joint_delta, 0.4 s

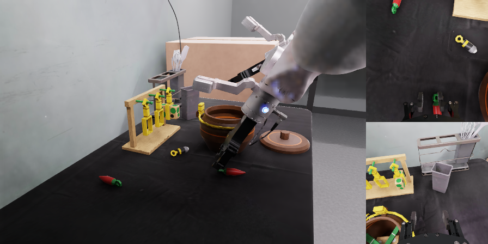R joints 87 41 -112 -116 109 -14 -71, 509 -128 169, 84 -1 -54, -5 -100 -5, 52. L joints -82 39 112 -109 -132 -8 69, 444 164 48, 49 12 -87, 23 -97 0, 30. Camera 275 695 364, 42 -83 -37, -90 -44 -2

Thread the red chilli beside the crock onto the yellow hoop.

R507424482492494451461491 L478522497570490595426501
